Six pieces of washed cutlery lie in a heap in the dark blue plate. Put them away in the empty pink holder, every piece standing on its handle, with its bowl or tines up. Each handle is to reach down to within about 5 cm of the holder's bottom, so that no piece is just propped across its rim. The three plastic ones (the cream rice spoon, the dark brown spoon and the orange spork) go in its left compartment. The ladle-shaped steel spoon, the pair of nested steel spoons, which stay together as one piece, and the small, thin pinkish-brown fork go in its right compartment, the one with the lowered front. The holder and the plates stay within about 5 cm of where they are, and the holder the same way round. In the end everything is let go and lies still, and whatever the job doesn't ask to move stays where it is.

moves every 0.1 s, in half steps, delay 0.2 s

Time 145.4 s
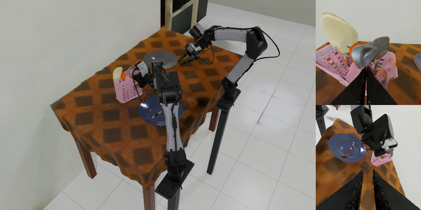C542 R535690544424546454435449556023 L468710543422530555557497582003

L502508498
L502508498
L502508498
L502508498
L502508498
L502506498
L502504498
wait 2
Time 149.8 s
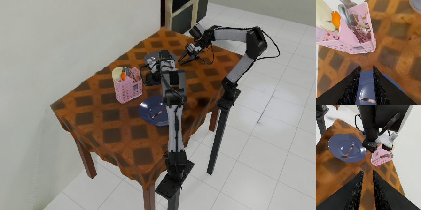C542 R535690544424546454435449556023 L490713529449577539581528551029

L541486458459542504500
L541488458460542502500
L541496458458542502500
L541498456456542501500
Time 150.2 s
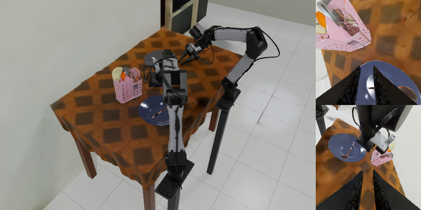C542 R535690544424546454435449556023 L495714525454582533588538529029

L543504456456544499500
L543514454452544499500
L541522452450544499500
L541526452448544499500
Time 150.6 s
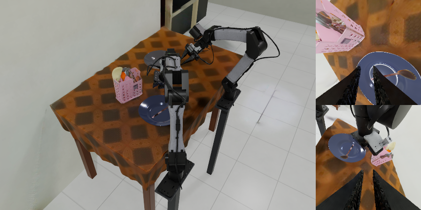C542 R535690544424546454435449556023 L501713521458587527590542504029

L541528450448544497500
L542526448448544497500
L540524446448544495500
L540522446448544495500
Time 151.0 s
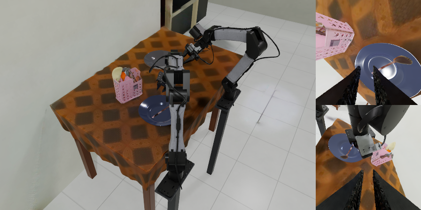C542 R535690544424546454435449556023 L507716518462591519588541478029

L540522444448544493500
L538526444447544492500
L536530442447544492500
L528536447447542490500
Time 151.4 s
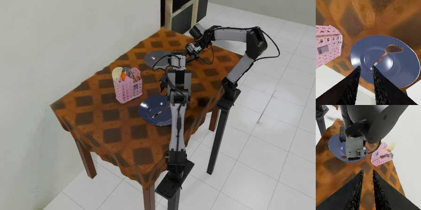C542 R535690544424546454435449556023 L512719514465593509582535454029

L521538452451540491500
L515532457457532491500
L510526461463526492500
L510520465467522492500
